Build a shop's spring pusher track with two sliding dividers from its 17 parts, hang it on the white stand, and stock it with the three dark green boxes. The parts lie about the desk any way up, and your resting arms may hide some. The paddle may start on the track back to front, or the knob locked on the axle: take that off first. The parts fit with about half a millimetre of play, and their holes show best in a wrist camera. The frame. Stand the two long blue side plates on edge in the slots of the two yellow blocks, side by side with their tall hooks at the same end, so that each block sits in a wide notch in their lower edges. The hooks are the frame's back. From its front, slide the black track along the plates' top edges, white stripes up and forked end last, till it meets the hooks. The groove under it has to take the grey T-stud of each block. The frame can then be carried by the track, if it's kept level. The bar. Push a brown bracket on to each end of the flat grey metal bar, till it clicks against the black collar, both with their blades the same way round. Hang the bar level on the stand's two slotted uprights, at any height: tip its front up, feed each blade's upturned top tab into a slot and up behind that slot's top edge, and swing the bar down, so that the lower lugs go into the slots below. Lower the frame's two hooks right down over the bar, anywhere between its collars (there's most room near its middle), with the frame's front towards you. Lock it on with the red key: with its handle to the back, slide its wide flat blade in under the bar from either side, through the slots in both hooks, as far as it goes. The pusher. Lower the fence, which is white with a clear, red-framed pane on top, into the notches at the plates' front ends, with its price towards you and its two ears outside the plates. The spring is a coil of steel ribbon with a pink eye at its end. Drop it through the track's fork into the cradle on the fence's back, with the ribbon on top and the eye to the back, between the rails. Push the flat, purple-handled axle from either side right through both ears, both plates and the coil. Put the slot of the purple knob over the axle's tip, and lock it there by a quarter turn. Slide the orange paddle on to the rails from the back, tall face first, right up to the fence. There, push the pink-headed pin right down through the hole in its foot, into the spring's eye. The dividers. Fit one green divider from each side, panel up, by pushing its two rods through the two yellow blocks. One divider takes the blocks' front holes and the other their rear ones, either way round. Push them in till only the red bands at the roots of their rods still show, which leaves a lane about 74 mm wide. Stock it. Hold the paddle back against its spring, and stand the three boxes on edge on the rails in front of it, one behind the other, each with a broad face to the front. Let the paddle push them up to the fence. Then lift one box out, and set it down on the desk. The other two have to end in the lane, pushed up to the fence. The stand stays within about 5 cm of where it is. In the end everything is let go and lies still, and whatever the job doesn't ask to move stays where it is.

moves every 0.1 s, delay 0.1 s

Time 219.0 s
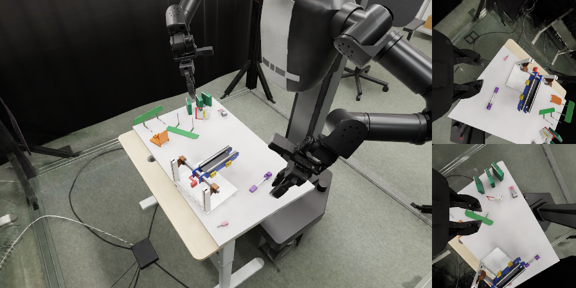C544 R475697529517597483498483402024e495586599 L550702397460591515535500593038e650614394

R500520519502503497500
R499525522502504497500
R500528526502504497500
R500520519502502498500
R499517516502502498500
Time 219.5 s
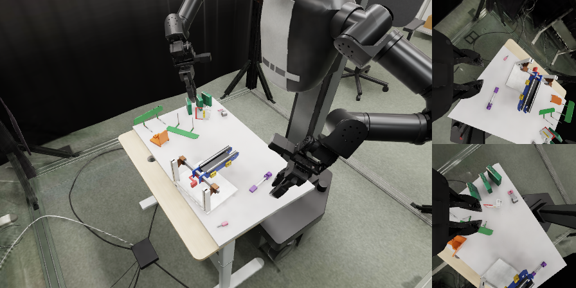C544 R475710539521597484491486401024e494590598 L550702397460591515535500593038e650614394

R500515513
R500515515501502498500
R500512512
R500510511501502499500
R500507509
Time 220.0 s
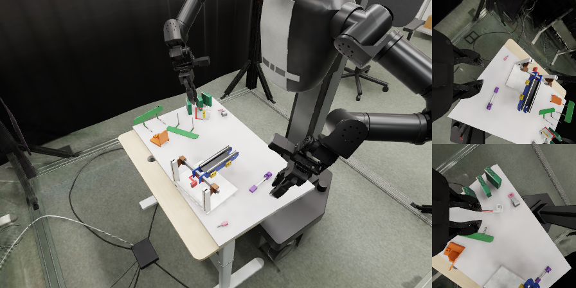C544 R475716543523596483487486402024e494593597 L550702397460591515535500593038e650614394

R500506508
R500506507501500499500
R501506507
R500506507501501499500
R500504506
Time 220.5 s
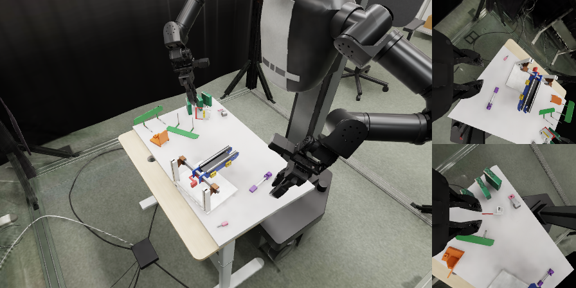C544 R475719546524596484486487402024e494595596 L550702397460591515535500593038e650614394

R500502504
hold
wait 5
R503510500
R505521499
R507522497
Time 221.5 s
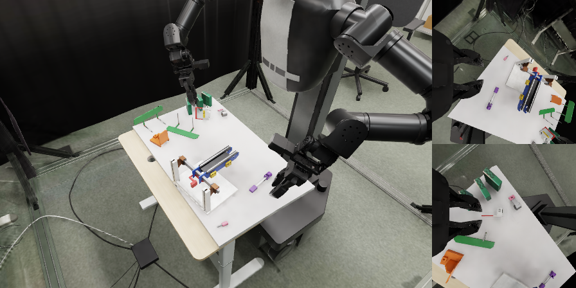C544 R475723547524596484486487402024e493597596 L550702397460591515535500593038e650614394

R505519498
R503516498
R504516498
R503515497
R504515497
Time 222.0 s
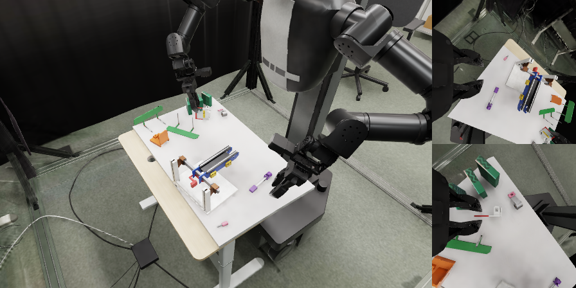C544 R478732546524596484486487402024e493603593 L550702397460591515535500593038e650614394

R502509498500501500475
R501503500500501500475
R498501500500501501484
hold
hold
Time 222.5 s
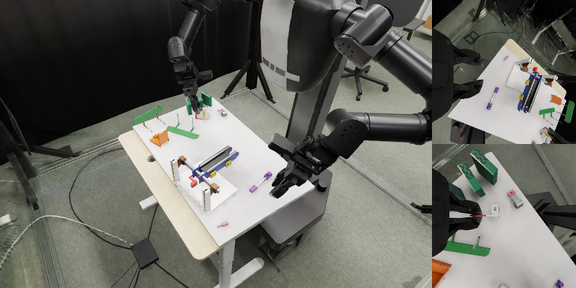C544 R479735545524596484485487402004e493605593 L550702397460591515535500593038e650614394

hold
R499494500
R499488500
R499479500
R498473498
R496482497
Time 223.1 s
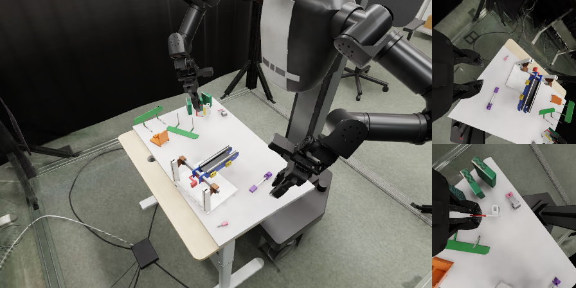C544 R479728546524596484484488402004e493601594 L550702397460591515535500593038e650614393

R497494497
R499499498
R499499498
R499499498
R499499499
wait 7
R501488490497495499497 L496501508501505498500
R504477480494490499497 L491502517502509496500
R502473476493489499497 L489502519501510496500
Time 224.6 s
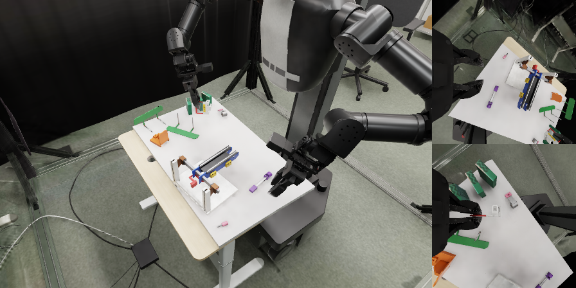C544 R480723543525595483489485402004e493598595 L549702399463591518540498592038e648615392

R504473477493490499497 L489501520501511496500
R503473477493490500497 L489501521501512496500
R504474478493489500497 L488501519501511497500
R503473477492489500497 L489502521502511497500
R504472477492490499497 L489502521502511496500
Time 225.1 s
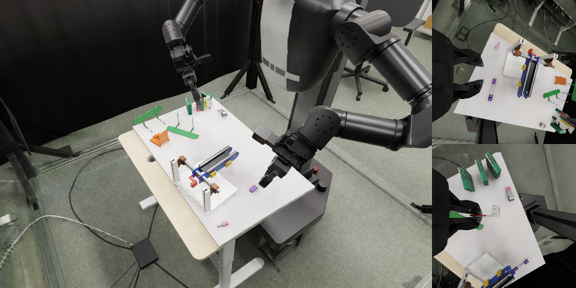C544 R482708530531592475510471405004e492595595 L543703410474593527558493581038e634619386

R503473477492490500497 L489502521502510496500
R504474476492490500497 L488502522502511497500
R505473475491489500497 L488502523503512497500
R504476477492490500497 L489502521503511497500
R505482479490489501497 L487502523503512496500
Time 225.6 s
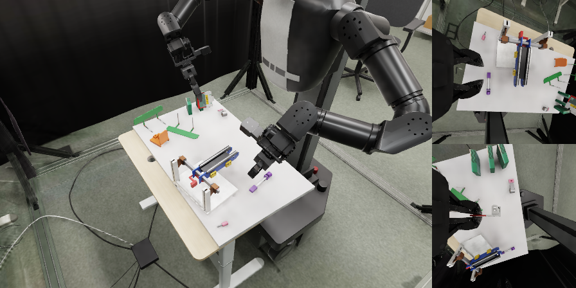C544 R484696520536588469525459412004e490594594 L538703419485593534571486569038e622623385

R508485479488486501497 L485503528504515496500
R508491482488486501497 L482502531505516497500
R507495483487486501497 L484503529505516496500
R508498487487486502497 L483503529504516496500
R508499487487487502497 L483503529504516496500
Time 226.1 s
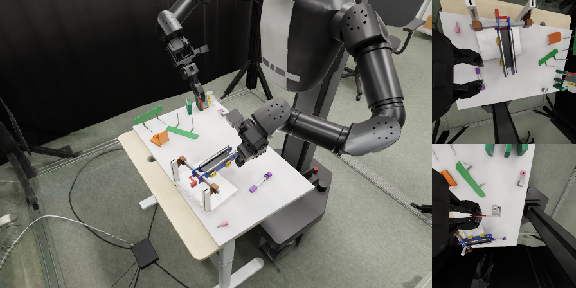C544 R488690510543580459548441435004e488597591 L530704435504590544587475543038e604626385

R511499488487487501497 L490502518503509498500
R512500488487487502497 L497501504
R511500487486487503497 L501501499
R512500488486487502497
R511500490486488502497
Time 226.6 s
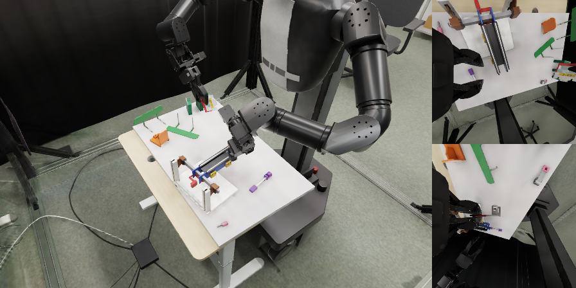C544 R492690504550572452562431462004e488598591 L527704440509589545589473536038e597627387

R512501490486489503497
R513502491487489503497
R514502491487489503497e505508503
R513502490486490503497
R513501489485490503497
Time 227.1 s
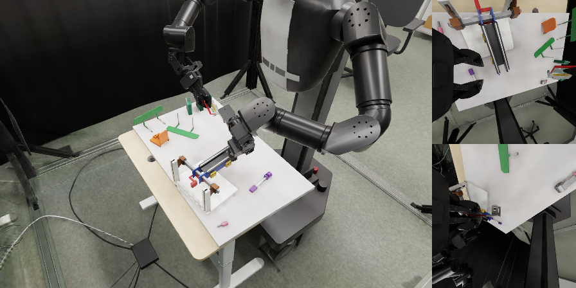C544 R496689497556561443572431498004e490600592 L527704440509589545589473536038e597627387

R512502490485490504497
R513502491485491504497
R513503492486492504497
R512504491486492504497
R512503490485492504497
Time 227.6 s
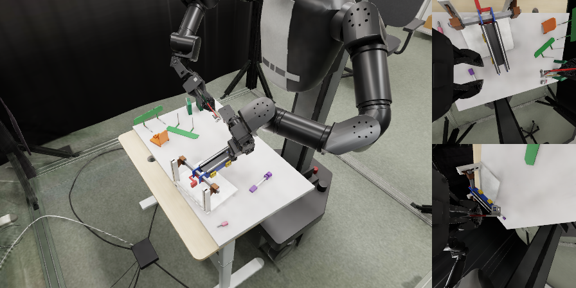C544 R501689491561549437577443530004e492604592 L527704440509589545589473536038e597627387

R511503490485493504497
R511504491485493505497
R512504490484493505497
R514504487484494505497
R515504484485495505497
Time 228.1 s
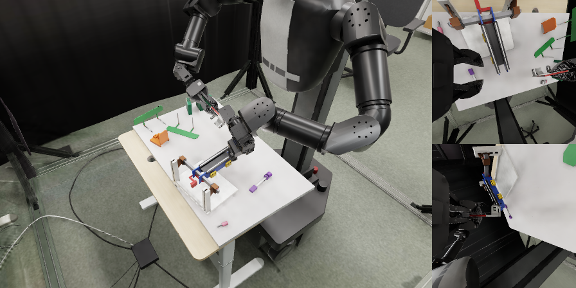C544 R505688484564536432576465555004e494613589 L527704440509589545589473536038e597627387

R519504479486495505497
R521504474487496504497
R518503477490497503497
R518504478491498503497
R518504477491498503497
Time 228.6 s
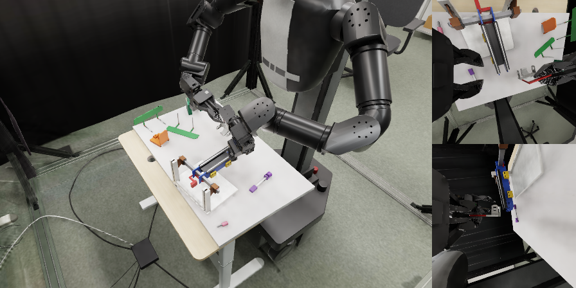C544 R513689473566527430574484565004e497623584 L527704440509589545589473536038e597627387

R519503478492498502497
R514503482493499502497
R508502491497499501497
R506506494498499500497
R505508493497499501497
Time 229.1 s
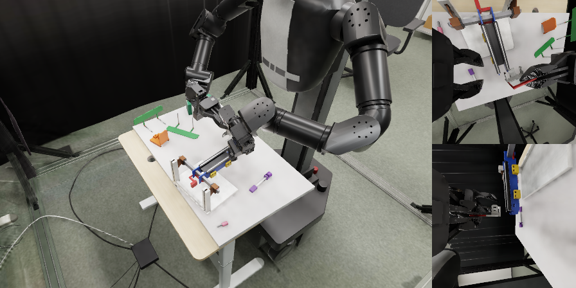C544 R519690464567521429573495568004e499630578 L527704440509589545589473536038e597627387

R506508492
R505507494499500500497
R504505495498500501497
R504505495498499501497
R504506495
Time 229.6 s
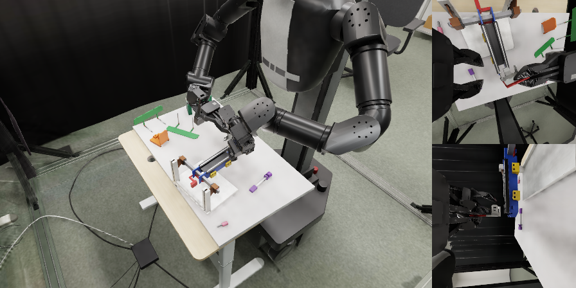C544 R521693461568520429572500569004e501634574 L527704440509589545589473536038e597627387

R504506494498500500497
R503504497
R503503499
R502502501
R502501500
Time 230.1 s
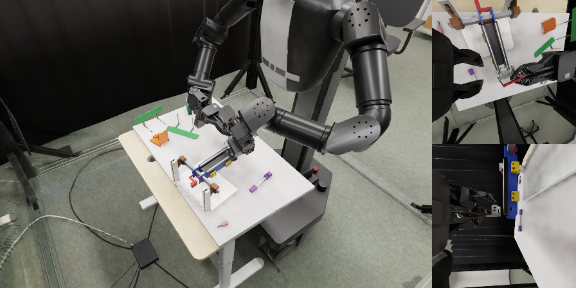C544 R521694459567518428573502569004e502636572 L527704440509589545589473536038e597627387

R502501500
R502501501
R502501500
R502501500
R502501501
R502501501
R502501500
R502501500
R502501500
R502501501
R502503501
R502503501
R502504501
R502504501499500499497
R502504501
R502504501
R501503500
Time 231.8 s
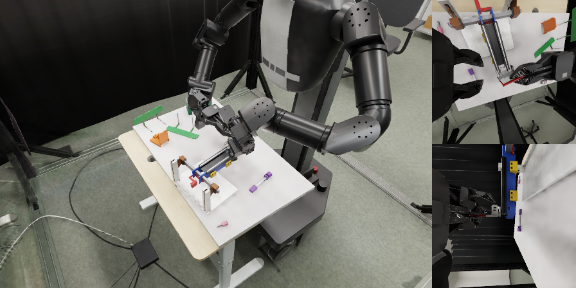C544 R521695460567518428573502569004e502637571 L527704440509589545589473536038e597627387

R502504500
R502504500
R502504501
R502504501
R502505501
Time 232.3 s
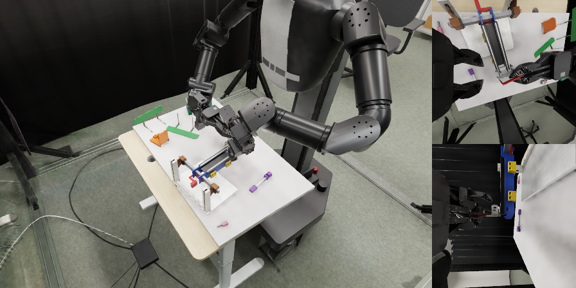C544 R521696460567517428573502568004e503638570 L527704440509589545589473536038e597627387

R502503500
R502502500
R502501501
R502501501
R502501501
R502501501
R502501501
hold
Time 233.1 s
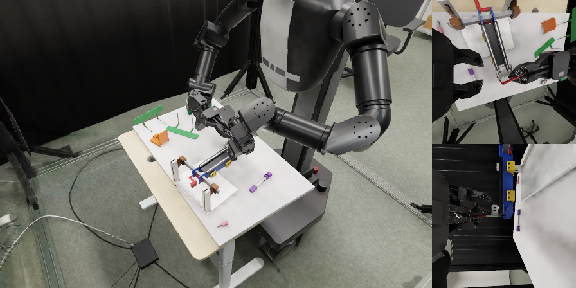C544 R521697460567517428573502569004e503639570 L527704440509589545589473536038e597627387

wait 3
R500501500
R499502501
R499503501
R499503500
R501503499
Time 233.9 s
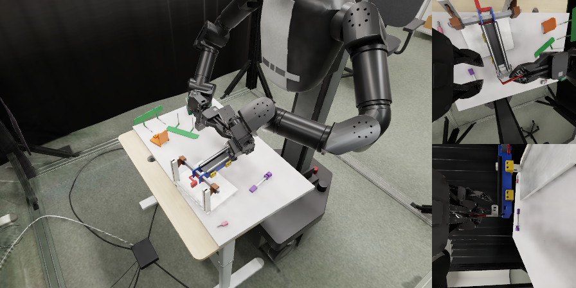C544 R521698460568517428573502569004e503639569 L527704440509589545589473536038e597627387

R501502498
R502501497
R502500497
R502502496503500503497
R503503496506500505497
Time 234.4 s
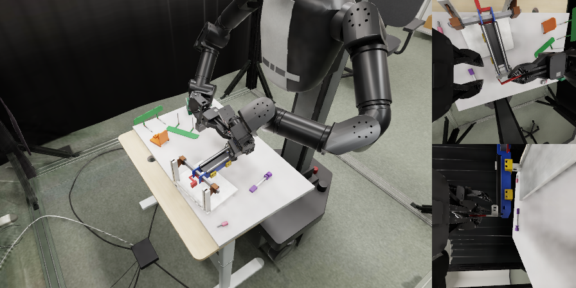C544 R523700459567520429573501569004e503639569 L527704440509589545589473536038e597627387

R501500497504499504497
R500500498502499503497
R499502499
R498502500
R498502500
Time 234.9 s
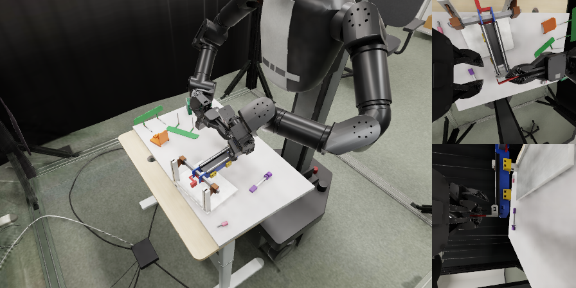C544 R523701459567526430572501569004e502637571 L527704440509589545589473536038e597627387

hold
hold
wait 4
R500501499
R499502499
R499503499
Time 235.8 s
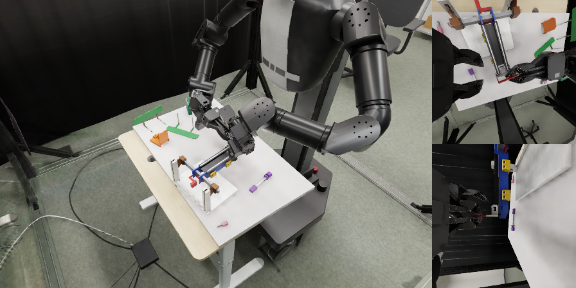C544 R523701458567526430572502569004e502637570 L527704440509589545589473536038e597627387

R499504499
R500504499
R499503499500501500497
R499503499
R500504499
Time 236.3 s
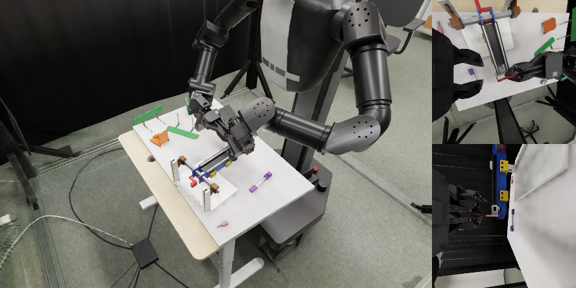C544 R522703458566526430572502569004e502638569 L527704440509589545589473536038e597627387

R500505500
R500505501
R501505501
R501505501
R501505501
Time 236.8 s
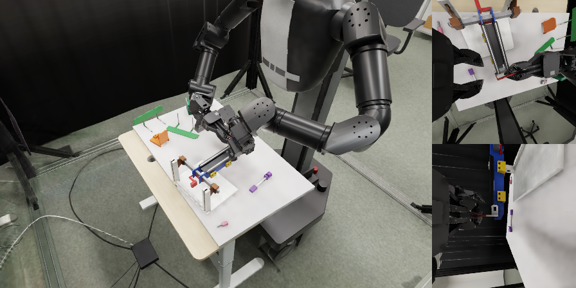C544 R522705458566526430573502569004e503639568 L527704440509589545589473536038e597627387

R501505501
R501505501
R501505501
R501503501
R501502501
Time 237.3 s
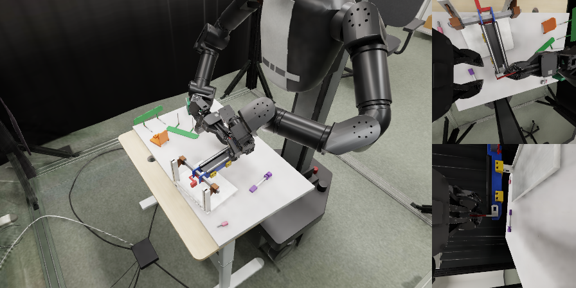C544 R522706458566526429573502569004e503640566 L527704440509589545589473536038e597627387

R501502501
R501502501
R501502501
R501502501
R501502501
R501502501
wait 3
R500501501500500500514
R500501501500500500514
R500500500500500500511
R498496498
R498495497
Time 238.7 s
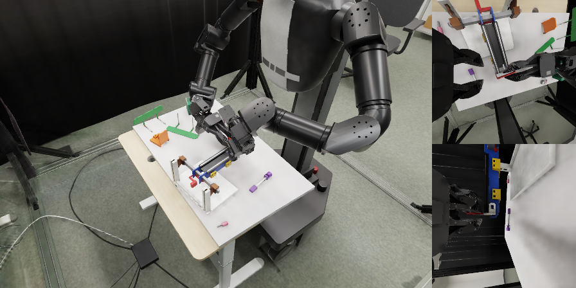C544 R523708459566527430572501569016e504640566 L527704440509589545589473536038e597627387

R498495497
R498496498
R489492507
R479488517
R473488523500501500500
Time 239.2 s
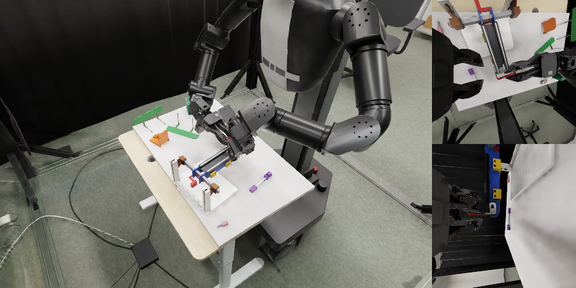C544 R520707462567527430572501569016e503638569 L527704440509589545589473536038e597627387

R473488524502502499500
R481492522507504496500
R488497520512506494500
R496498516514507492500
R499499514514507492500
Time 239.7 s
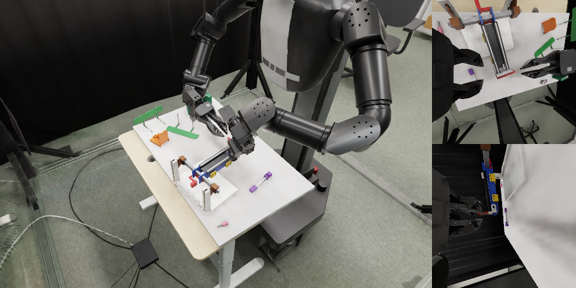C544 R512706474563534430577482561016e499630578 L527704440509589545589473536038e597627387

R501498513513506492500
R500499513514506492500
R499499513514507492500
R499498512513508492500
R498499512513508493500
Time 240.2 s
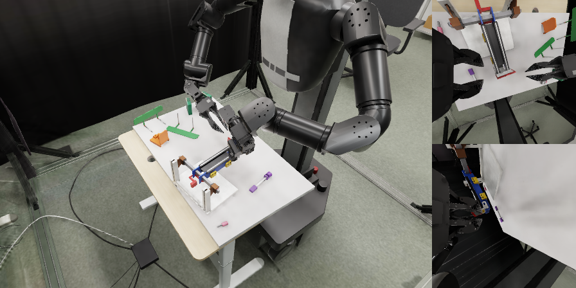C544 R512709483560543433579454541016e497622585 L527704440509589545589473536038e597627387

R499500512513508493500
R498499512513509493500
R498499511513509493500
R497499511512509493500
R496499510512510494500
